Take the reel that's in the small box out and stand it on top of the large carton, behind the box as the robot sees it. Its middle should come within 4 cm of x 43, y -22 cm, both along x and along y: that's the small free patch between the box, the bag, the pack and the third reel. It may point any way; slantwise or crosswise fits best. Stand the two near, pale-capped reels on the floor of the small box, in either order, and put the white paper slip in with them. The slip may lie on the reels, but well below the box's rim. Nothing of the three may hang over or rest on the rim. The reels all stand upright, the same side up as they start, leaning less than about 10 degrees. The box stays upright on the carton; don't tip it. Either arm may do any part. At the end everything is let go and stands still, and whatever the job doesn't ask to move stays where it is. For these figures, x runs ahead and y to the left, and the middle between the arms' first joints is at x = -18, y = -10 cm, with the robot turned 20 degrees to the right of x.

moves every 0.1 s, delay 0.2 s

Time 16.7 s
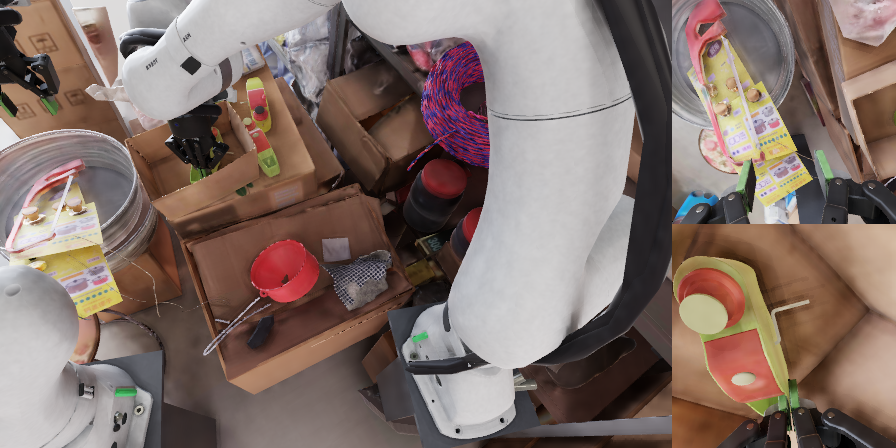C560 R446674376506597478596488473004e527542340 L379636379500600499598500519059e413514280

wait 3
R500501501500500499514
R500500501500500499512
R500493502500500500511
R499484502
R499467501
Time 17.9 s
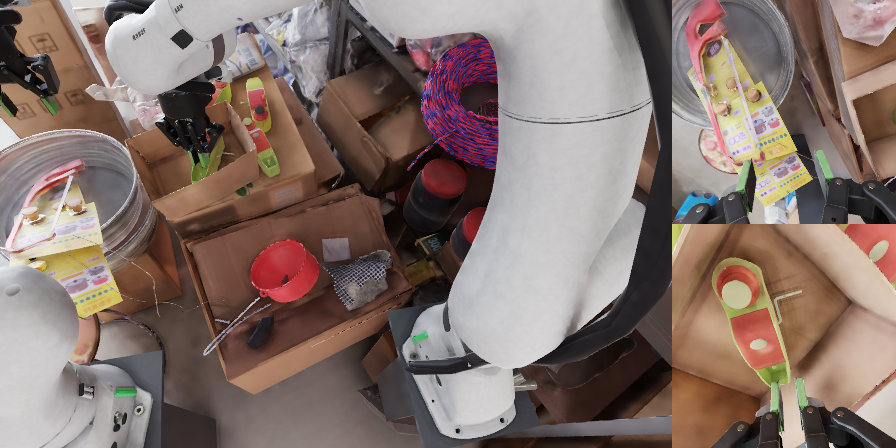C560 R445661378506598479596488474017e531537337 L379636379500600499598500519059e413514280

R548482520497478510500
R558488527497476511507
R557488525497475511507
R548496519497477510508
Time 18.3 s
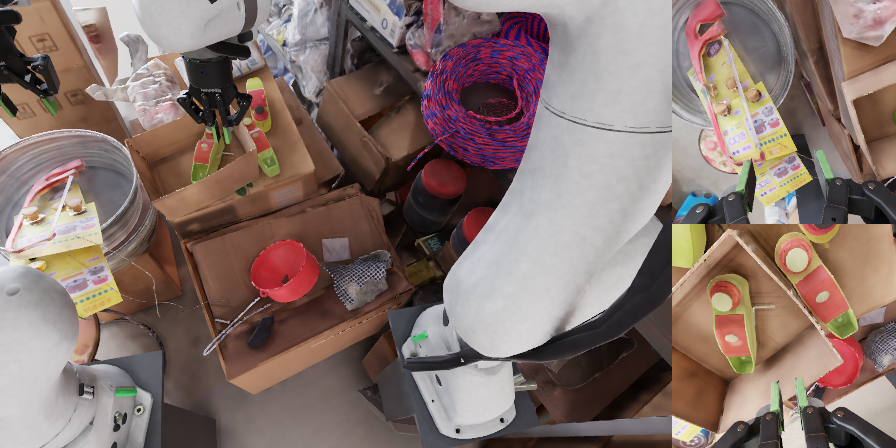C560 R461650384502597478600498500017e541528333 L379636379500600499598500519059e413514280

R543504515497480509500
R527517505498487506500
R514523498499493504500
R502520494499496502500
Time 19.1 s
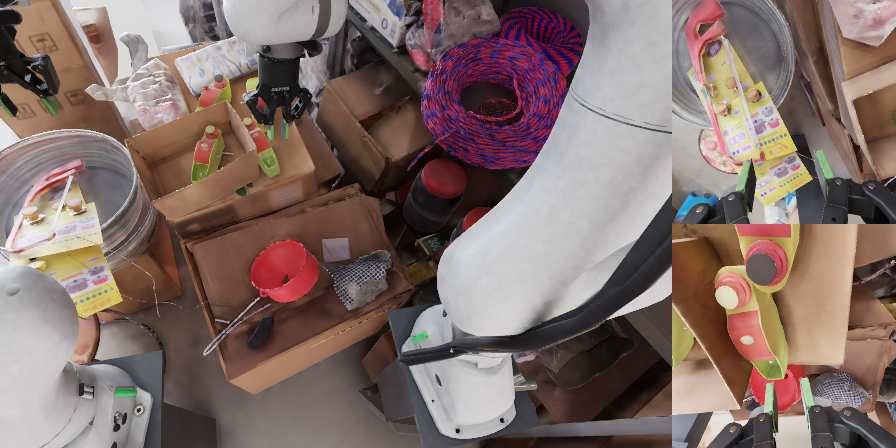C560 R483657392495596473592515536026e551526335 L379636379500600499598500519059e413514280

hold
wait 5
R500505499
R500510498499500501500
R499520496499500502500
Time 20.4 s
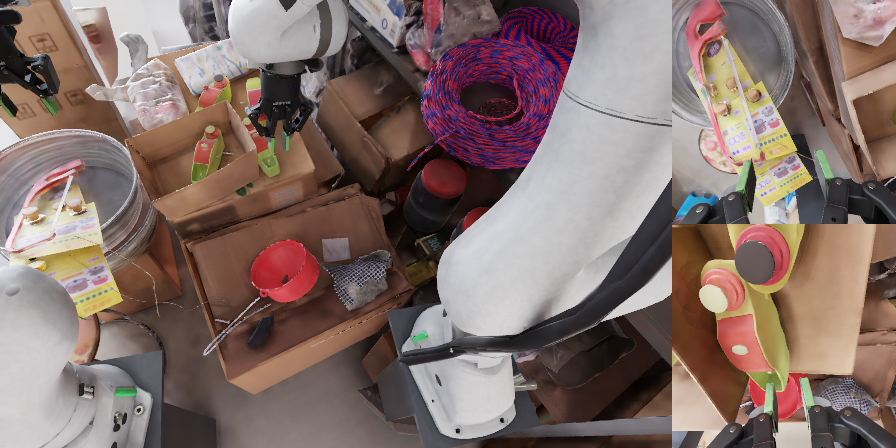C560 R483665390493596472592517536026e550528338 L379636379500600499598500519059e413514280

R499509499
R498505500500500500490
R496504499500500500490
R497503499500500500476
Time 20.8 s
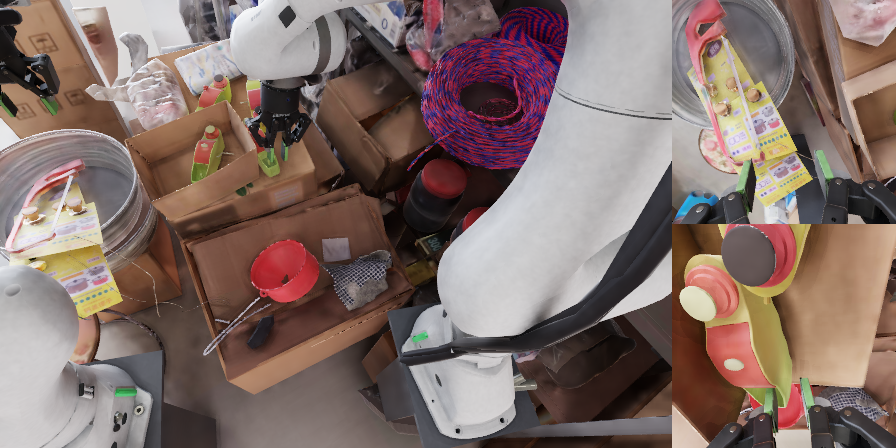C560 R483670388493596472592518536025e549530340 L379636379500600499598500519059e413514280

R499501501500500500484
R500501502500500500486
R500501501500500500495
hold
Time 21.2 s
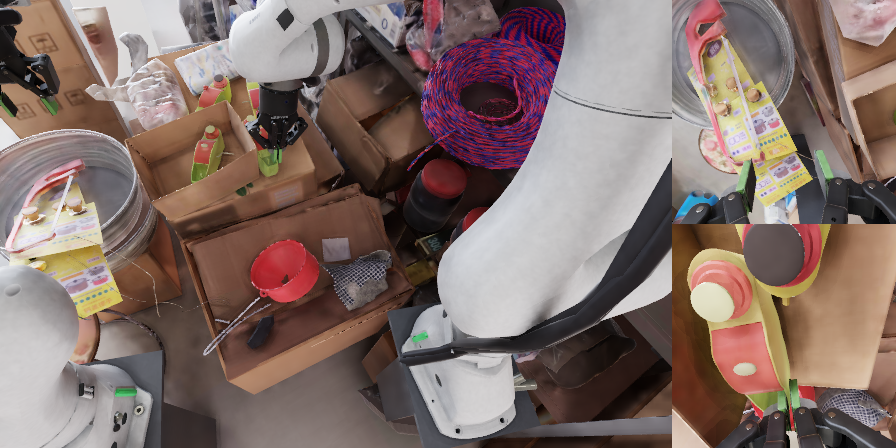C560 R482671388493596471592518536005e549531341 L379636379500600499598500519059e413514280

hold
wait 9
R502494499
R504488498
R510472494
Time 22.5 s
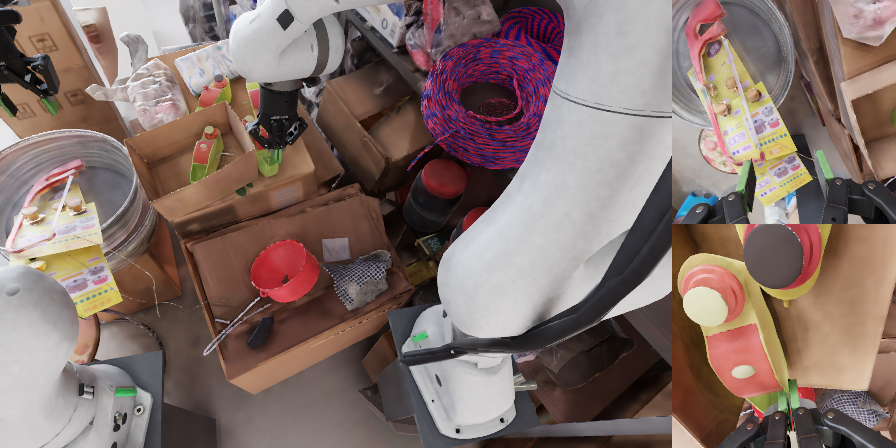C560 R482671388493596472592518536004e549530340 L379636379500600499598500519059e413514280

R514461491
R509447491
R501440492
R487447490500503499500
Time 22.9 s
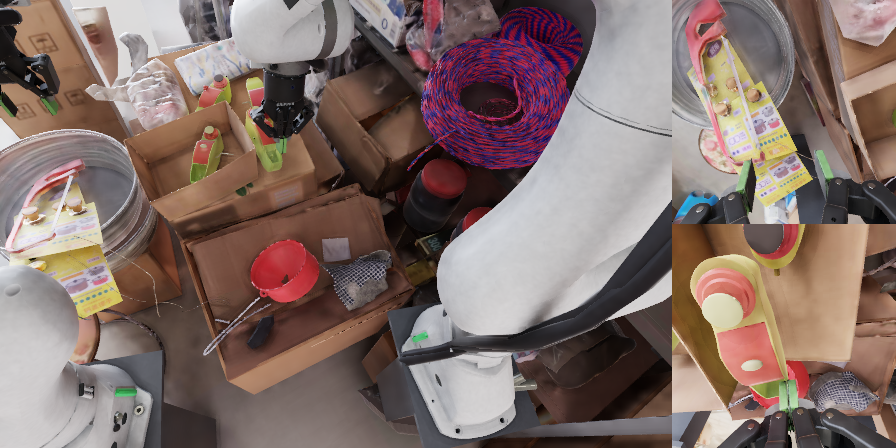C560 R486656386493596472592517536000e552524330 L379636379500600499598500519059e413514280

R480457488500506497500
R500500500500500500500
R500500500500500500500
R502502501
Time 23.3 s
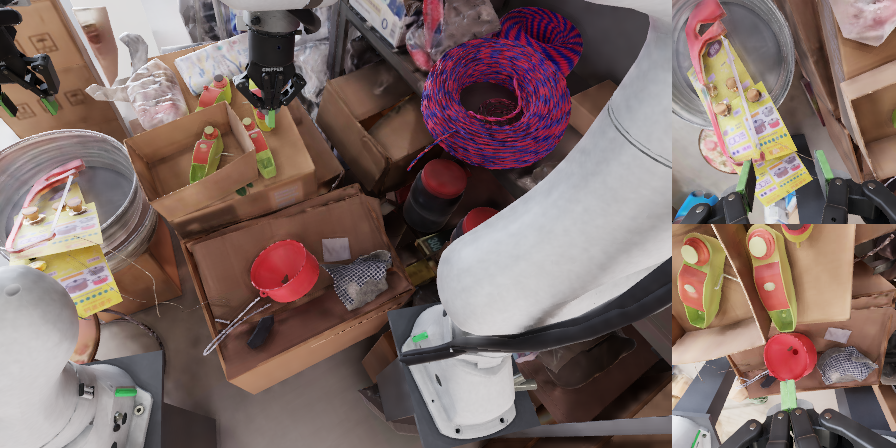C560 R481639383494596473593515533000e553518320 L379636379500600499598500519059e413514280

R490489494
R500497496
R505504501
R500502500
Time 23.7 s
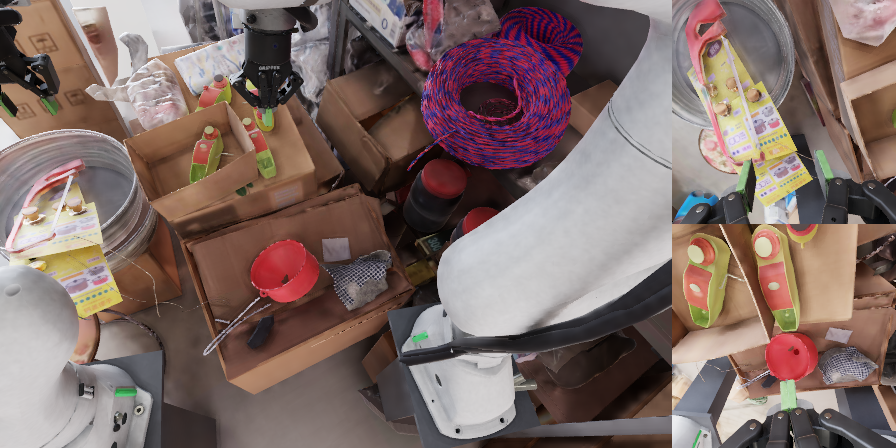C560 R480638383494596474593515532000e553518320 L379636379500600499598500519059e413514280

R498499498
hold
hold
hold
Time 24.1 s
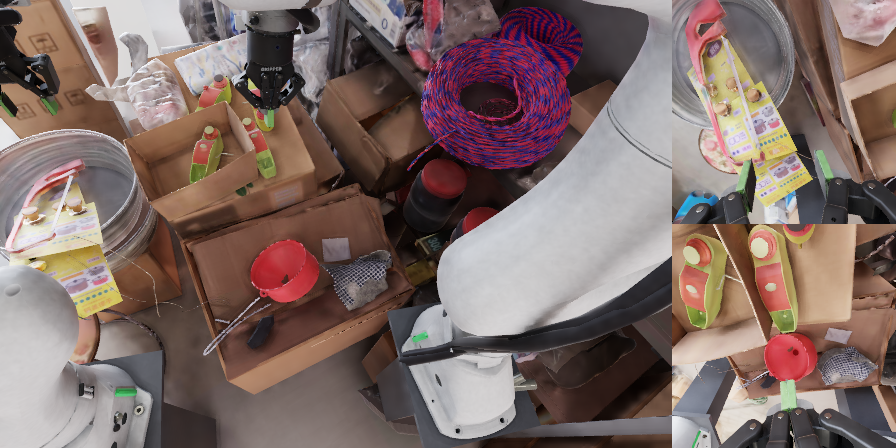C560 R481639383494596474593515532000e553518320 L379636379500600499598500519059e413514280

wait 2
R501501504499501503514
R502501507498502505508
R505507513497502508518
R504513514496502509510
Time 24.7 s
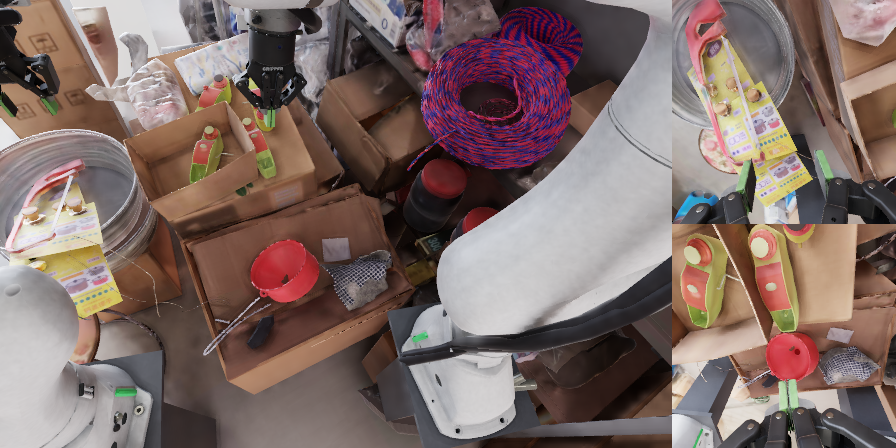C560 R481639384491596473593518531007e553519321 L379636379500600499598500519059e413514280

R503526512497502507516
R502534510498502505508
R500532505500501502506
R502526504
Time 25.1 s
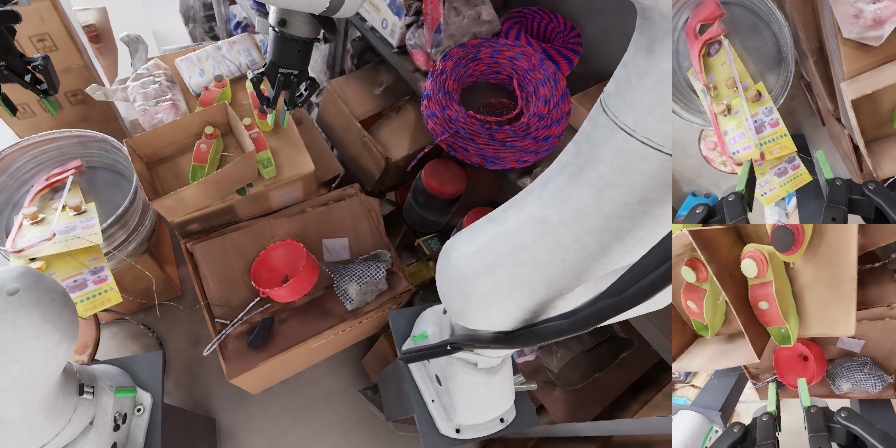C560 R483646389480593468592529527024e555521326 L379636379500600499598500519059e413514280

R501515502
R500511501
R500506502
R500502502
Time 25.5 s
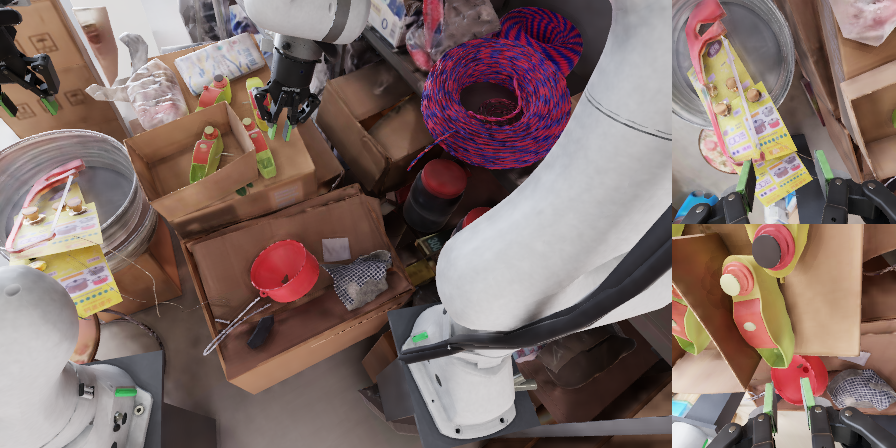C560 R484656390479592469592530526027e554524332 L379636379500600499598500519059e413514280

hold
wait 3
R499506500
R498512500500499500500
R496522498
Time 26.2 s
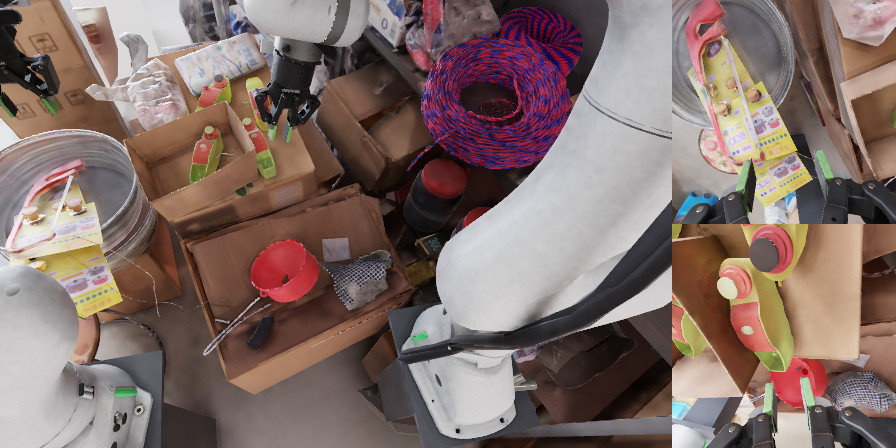C560 R484657390479593469592530527027e553525333 L379636379500600499598500519059e413514280

R495528497500499501500
R495526495
R495522494
R497513496
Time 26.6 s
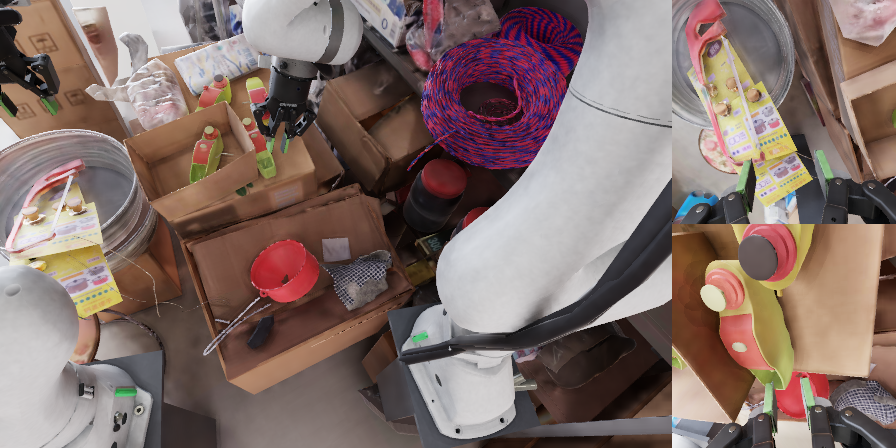C560 R482666389479592468591531528027e552528338 L379636379500600499598500519059e413514280

R498509497
R500505500502499496489
R501503500503497493489
R499501500504496491476
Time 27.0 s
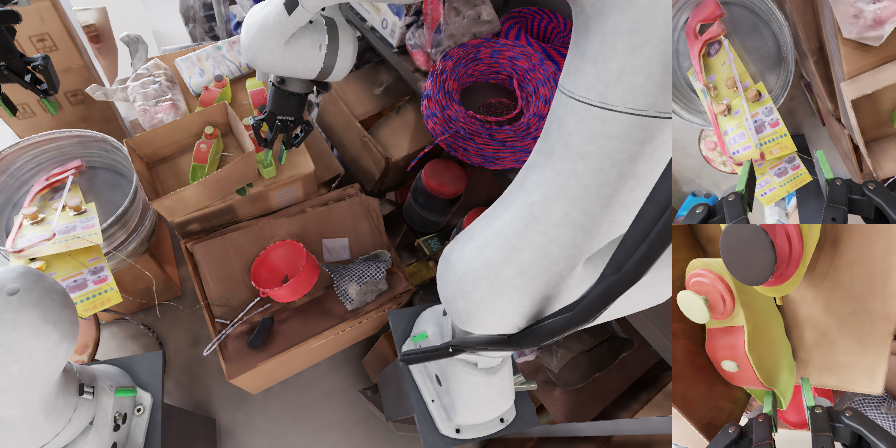C560 R481671387479593468591530528026e550530341 L379636379500600499598500519059e413514280

R502500500503497491484
R503499501502499495485
R501499501500500499494
R501499501500500500495
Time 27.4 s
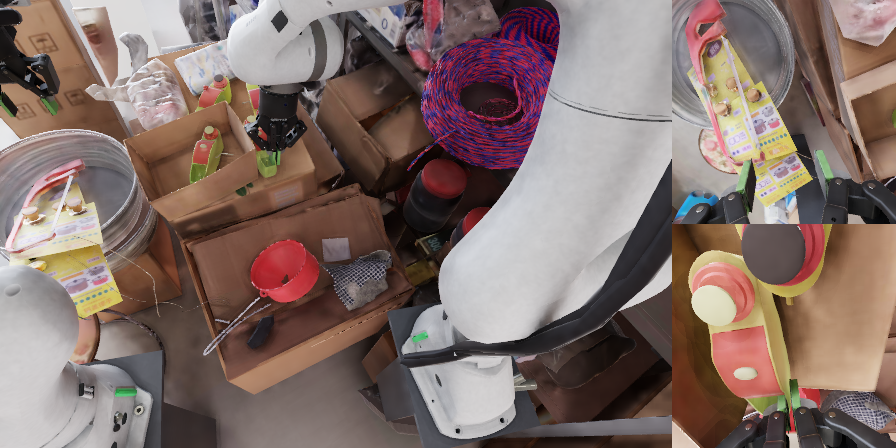C560 R481672387492596472592518533005e547531340 L379636379500600499598500519059e413514280

R500499500500500500495
R499499499500500500495
hold
hold
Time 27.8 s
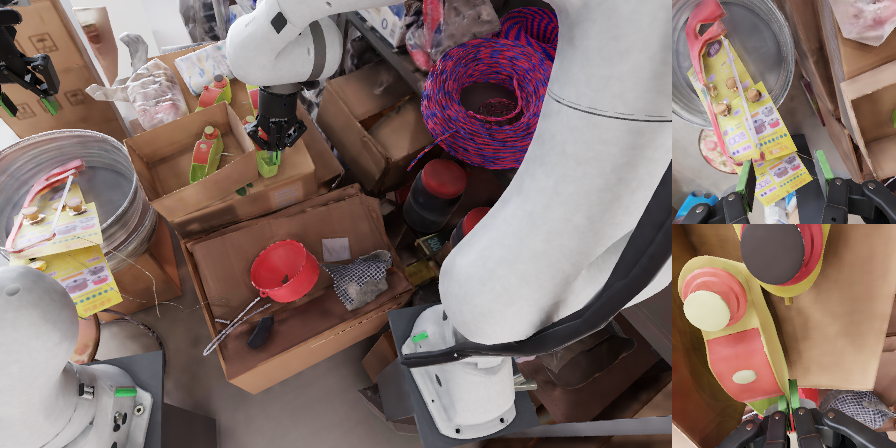C560 R481672387492596472593517534005e547530339 L379636379500600499598500519059e413514280

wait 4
R503492498
R506485497
R511467495
R513455492
R505441492
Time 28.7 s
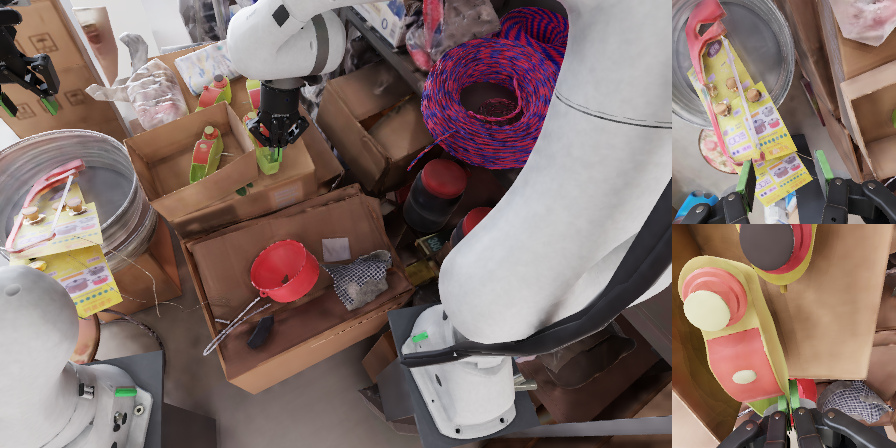C560 R483667387492596472593517533005e548527335 L379636379500600499598500519059e413514280

R496436492
R477452490500505497495
R465469487501511495495
R446494482502515492495
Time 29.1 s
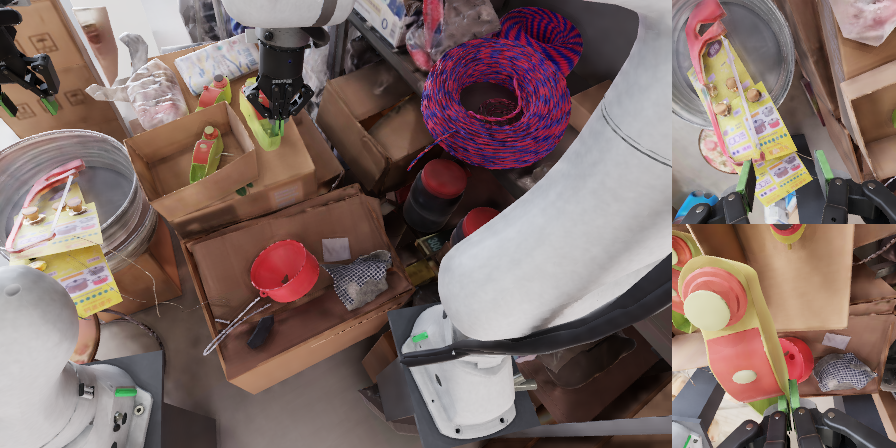C560 R483643383492596473593517532005e552519322 L379636379500600499598500519059e413514280

R438504481503519490495
R432510481503520489495
R432510483503520489495
R441507485503518490495
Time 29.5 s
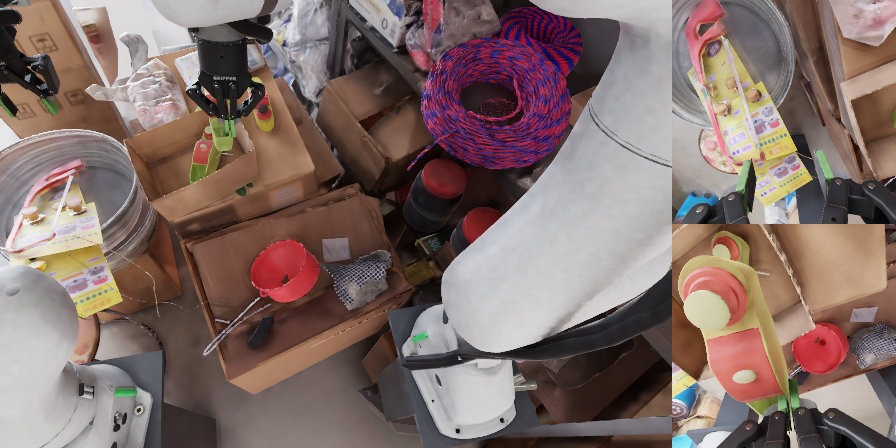C560 R460639374497597477600505508005e545521322 L379636379500600499598500519059e413514280

R447506487503516491495
R462512492502513493495
R471517495502509495495
R487517501501505497495
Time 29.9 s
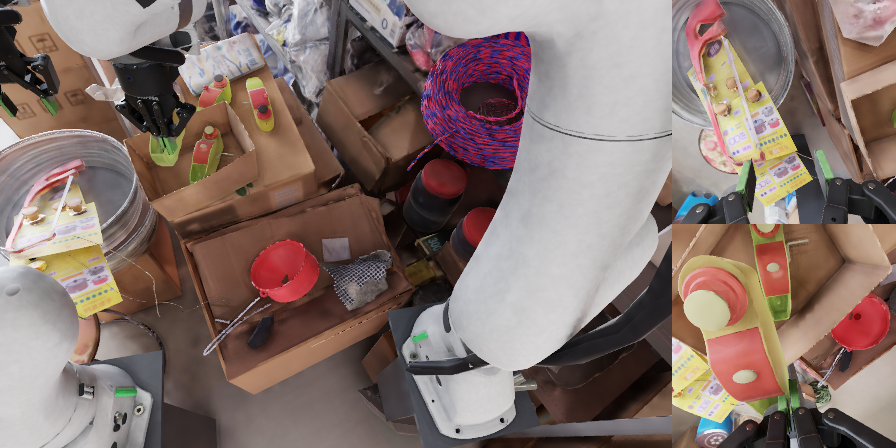C560 R436642367505598480598491482005e532530329 L379636379500600499598500519059e413514280

R495512502
R500505503
R499502502
R499502501
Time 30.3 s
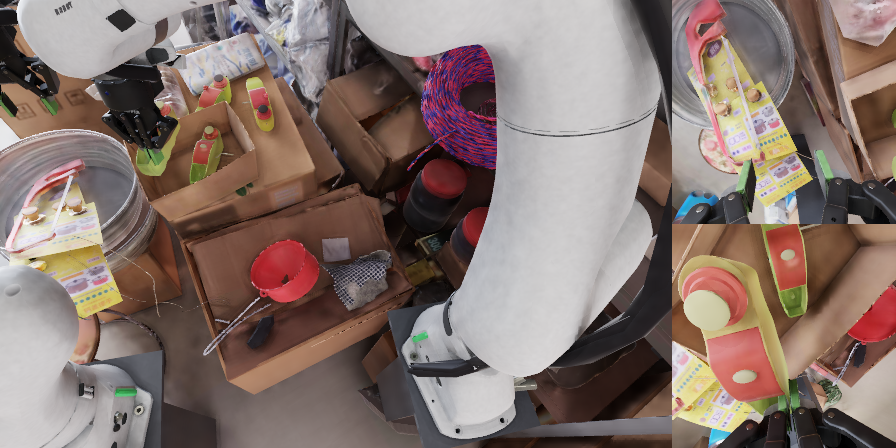C560 R431648366507598480596488476005e526536331 L379636379500600499598500519059e413514280

R499501501
R499501502
R500502502
R500501501
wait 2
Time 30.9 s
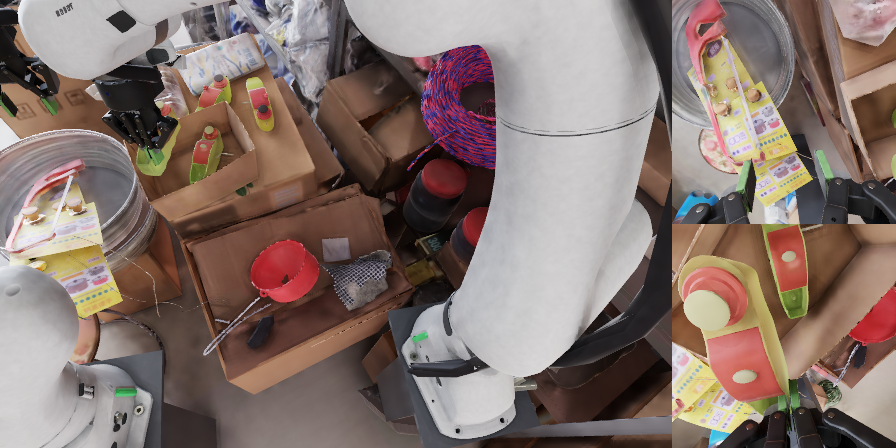C560 R431648366507598480596488476005e525536331 L379636379500600499598500519059e413514280

hold
R500507500500499500495
R500513500500497501495
R501531500500497501495
R503542501500497501495
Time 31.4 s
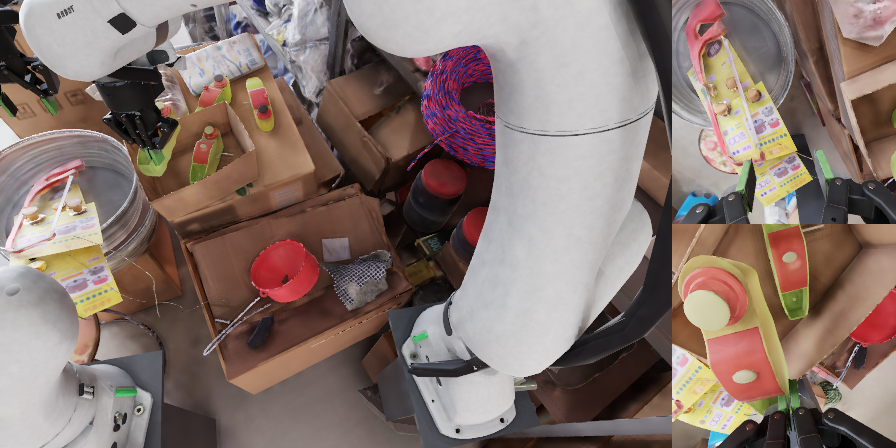C560 R430650366507598481597488477005e525537332 L379636379500600499598500519059e413514280

R503546502
R502542503
R502531503
R502525502
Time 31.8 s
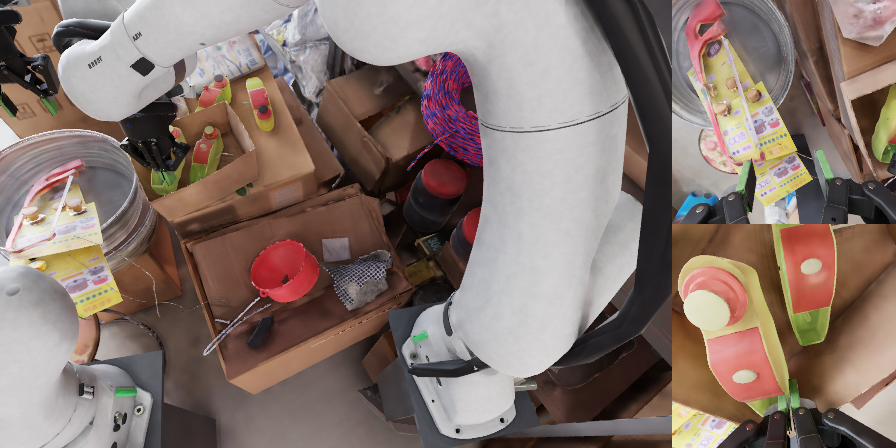C560 R432667366507598481597489480005e522542335 L379636379500600499598500519059e413514280

R501514501
R500508501
R500503500
R500503500
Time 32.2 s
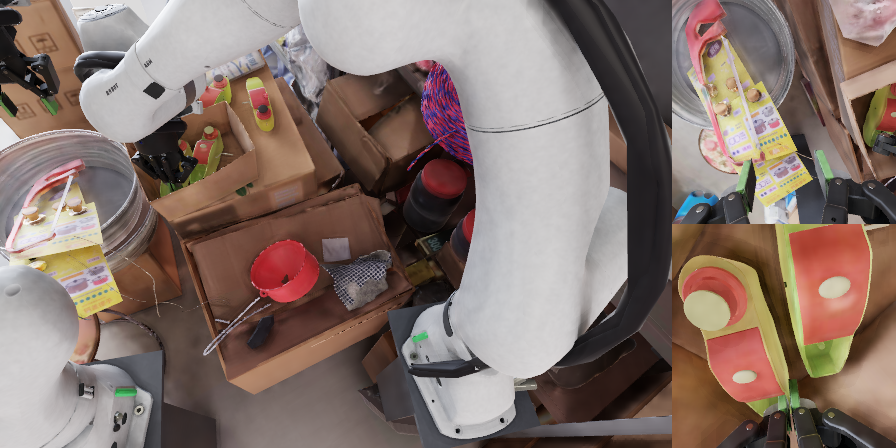C560 R432676367507598481597489480005e519546338 L379636379500600499598500519059e413514280

R500502500
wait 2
R500501500500500500514
R500500500500500500511
R499493502500500500511
R499486503
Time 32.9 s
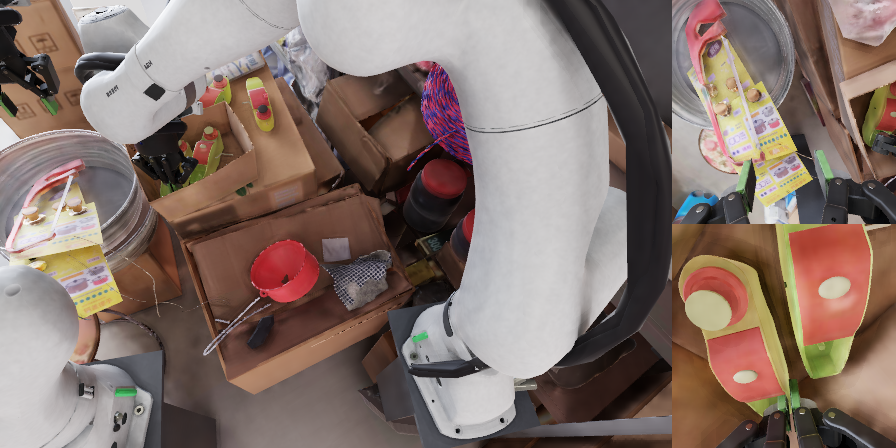C560 R432676367507598481597489480010e519546338 L379636379500600499598500519059e413514280

R499469502
R499458500
R505451499499499500500
R513453499500498500500
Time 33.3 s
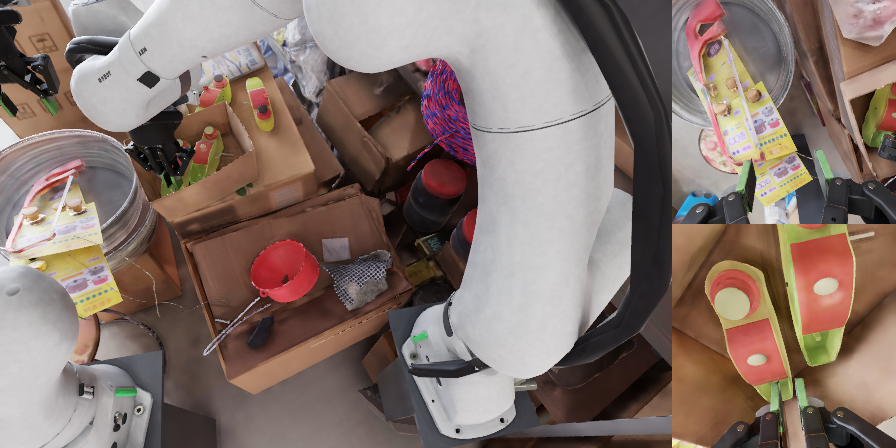C560 R431668368507598482597489480017e521543336 L379636379500600499598500519059e413514280

R531461512502496501512
R544467523504494502512
R552470531504494502518 L507500500
R551471530504493502510 L515500499
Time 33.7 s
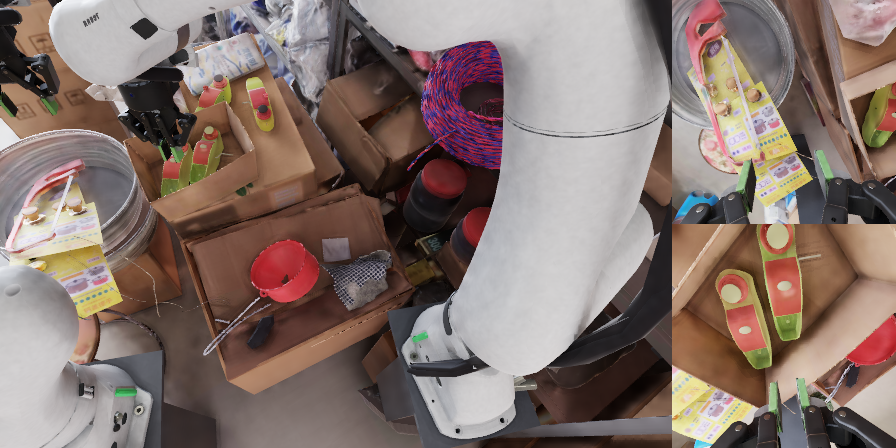C560 R442648374507599485599491486028e531531329 L379636379500600499598500519059e414514280

R549470528505493502518 L535500498
R550470529505493502511 L548499496
R550471529505493502519 L563499495
R550471529504493502511 L567499495
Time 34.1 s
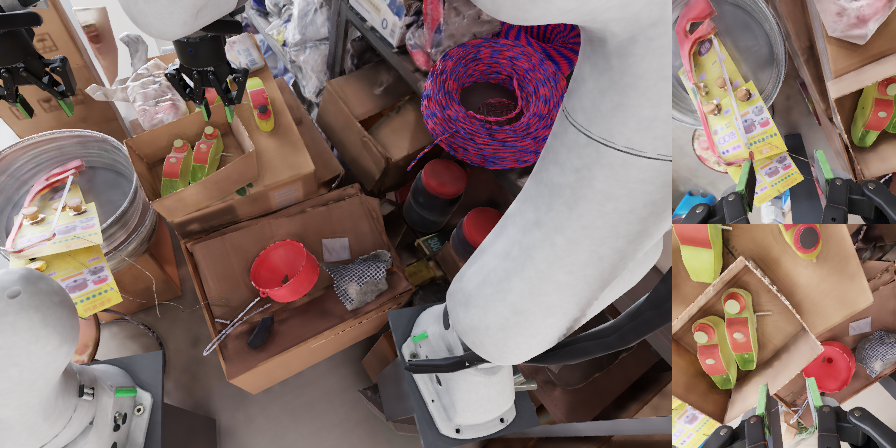C560 R461637387506600493600494495042e542522323 L389637379500600499598500519059e416514279

R549471529504493503519 L570499496
R549471529504493503512 L570499496
R548472529505493502518 L569500496
R547473528505493502512 L568501496
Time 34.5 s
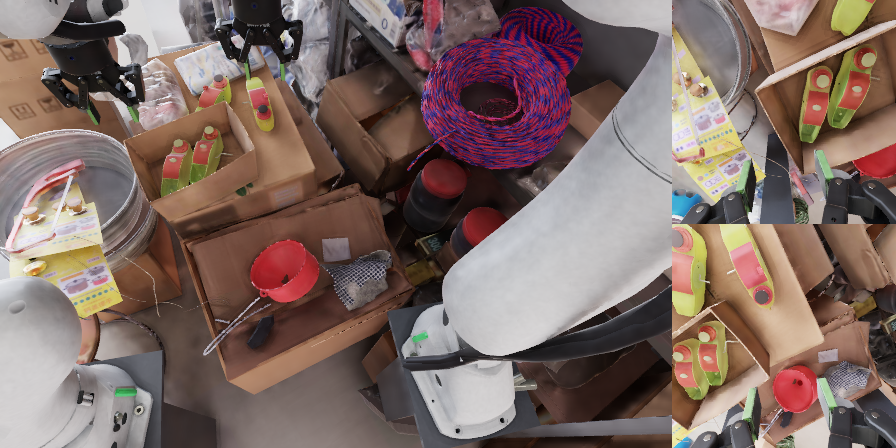C560 R482624401503600500600497506060e552517314 L418636378500600499598500519059e423513274

R541475524504494502515 L568503497500501501500
R536478521503495502510 L569505498499503501500
R527484515502496501510 L568510498498504502491
R522487512501497501505 L566513499498505502491
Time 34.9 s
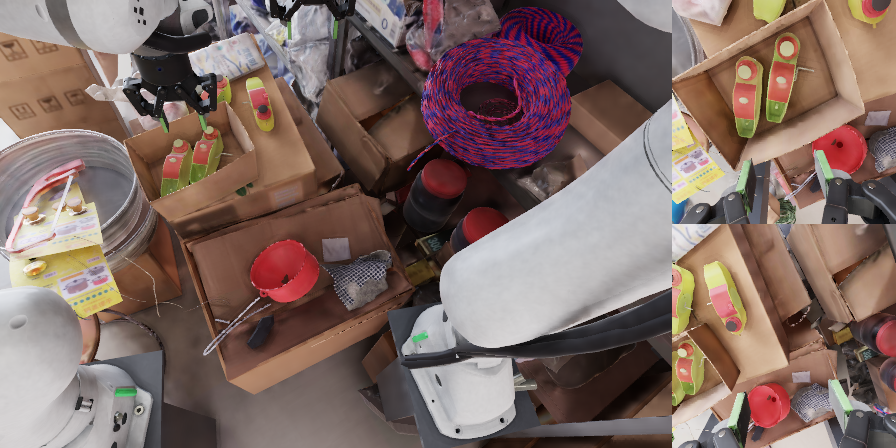C560 R501612413500600508599499515079e558514308 L448637376499600499599501517059e426513275

R514492507501498500505 L565517499497507503484
R509494504 L565519499496509504491
R504498500 L563523500495510505481
R502498499 L563525501495511506488
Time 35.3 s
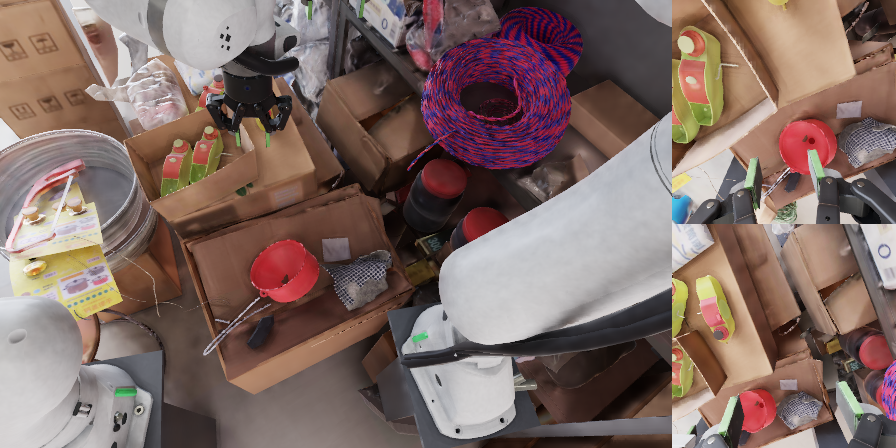C560 R509608418498599510598500519087e560514306 L477643374496600496600504507044e427517289

L561529501495513506477
L560531501495514507487
L552539498495512506476
L547546494495511506487
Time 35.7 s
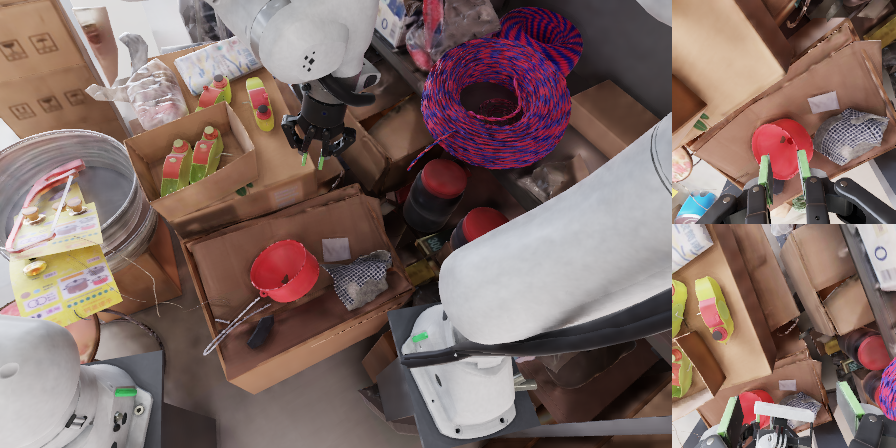C560 R510607419498599511598500519088e560514306 L504655373487599490598512487022e433531312

L529555487497508504485
L515560482498505503494
L500561478
L495562478
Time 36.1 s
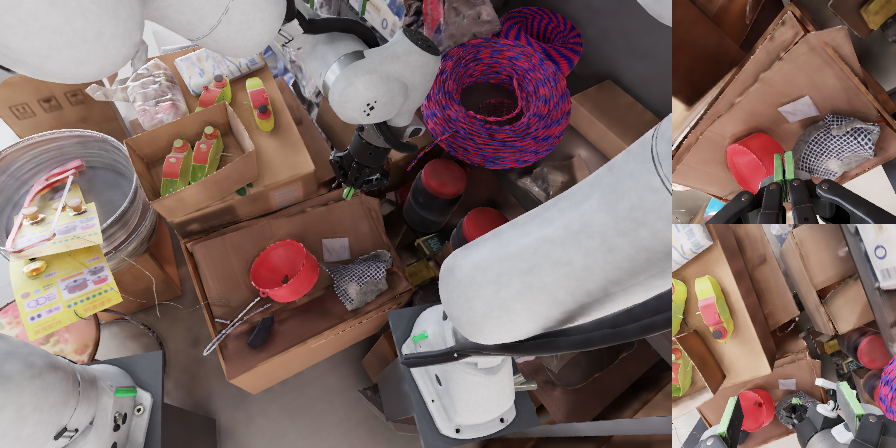C560 R510607418499599510598499519088e560513306 L521680366478597487594518471000e448550326

L494554479
L495546482
L497534487
L497529490
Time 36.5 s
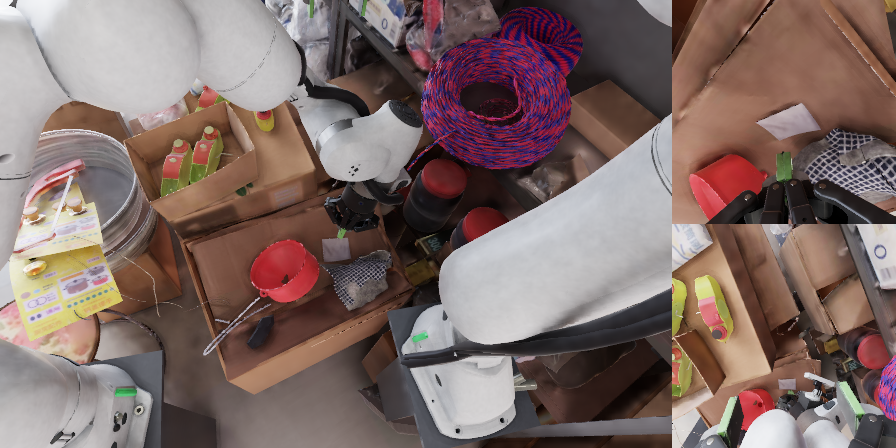C560 R510607418499599510598499519088e560513306 L520702358478597486594517471000e452559329

L498519494
L498512497
L499503500
hold
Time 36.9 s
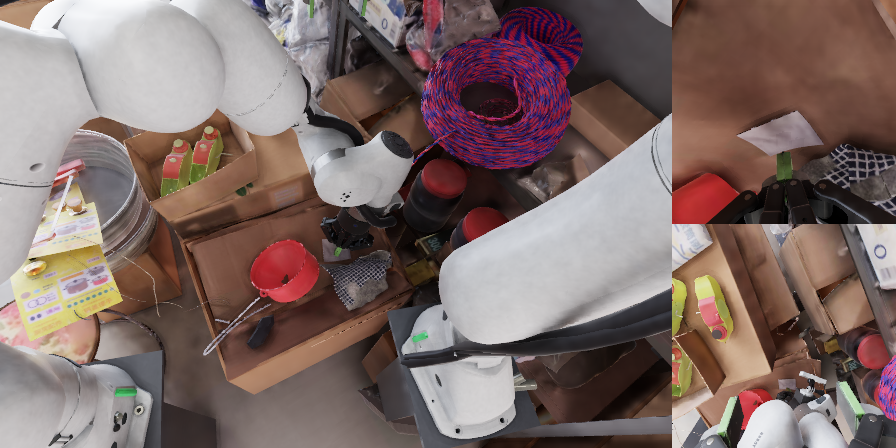C560 R510607418499599510598499519088e560513306 L519713353478597486594517471000e455565330

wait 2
L499503499
L498505498
L498505497
L499505500
L499505503
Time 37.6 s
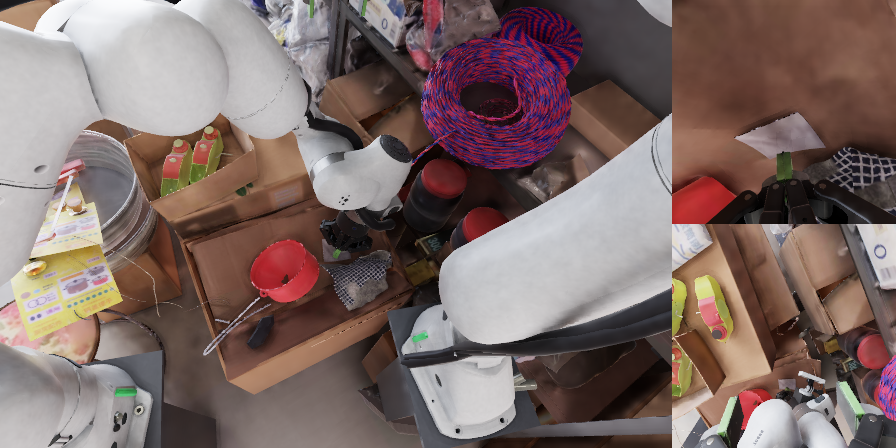C560 R510607418499599510598499519088e560513306 L518715352478597487594518471000e456566330

L500505502
L500504501
L501503502
L500504503
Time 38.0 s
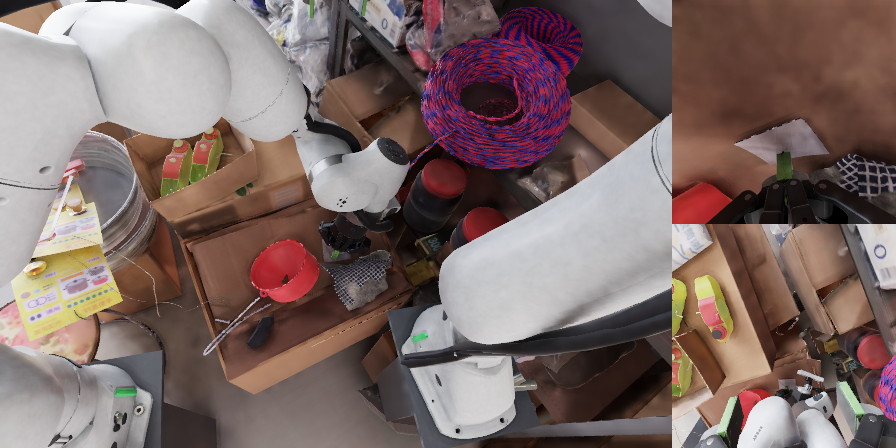C560 R510607418499599510598499519088e560513306 L518717353478597487594518471000e456567330

L500505502
L500505502
L500504502
L500500500
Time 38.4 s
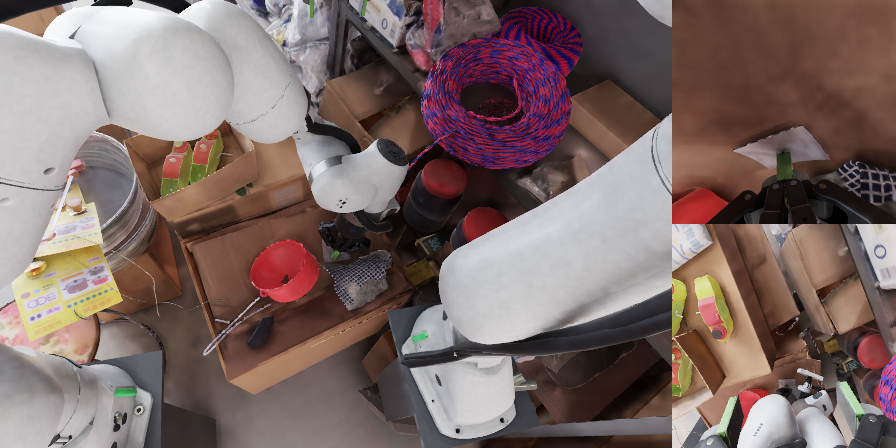C560 R510607418499599510598499519088e560513306 L518718353478597487594518471000e457568331

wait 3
L500502501
L500504502
L500504502
L500504501
L500504501
L500504502
L500504502
L500504501
L500504501
L500504501
L500503503
L501502504
L501502506
L502501507
L502501508
L502501507
L502501506
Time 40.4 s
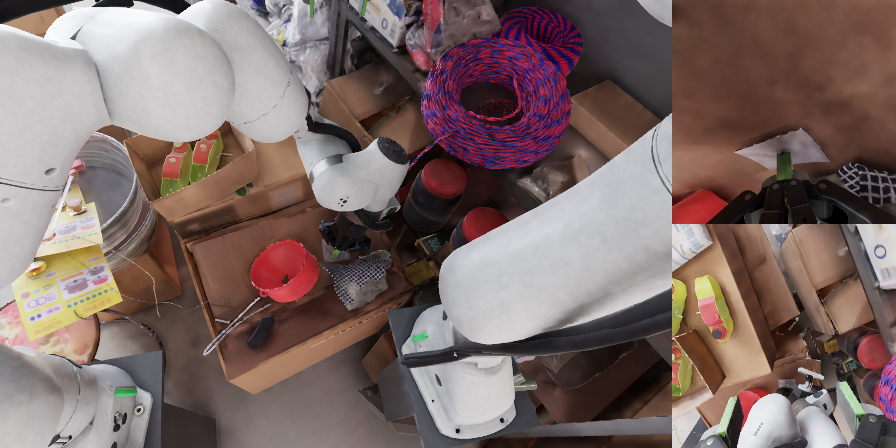C560 R510607418499599510598499519088e560513306 L518718354478597487594518471000e457569331

L502501507
L502500507
L502500507
L502500507
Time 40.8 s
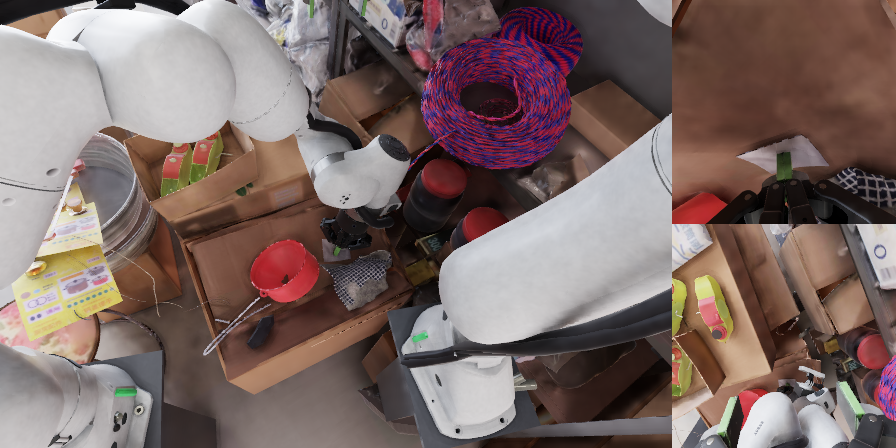C560 R510607418499599510598499519088e560513306 L518717356478597487594518471000e457569331

L502500506
L502500507
L503500508
L502500508
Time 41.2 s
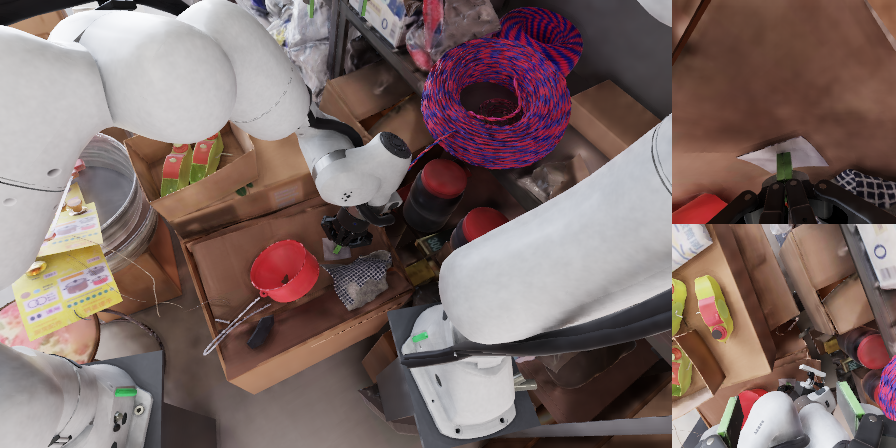C560 R510607418499599510598499519088e560513306 L519717357478597486594518471000e457569331

L503500508
L503500508
L503500509
L502500508
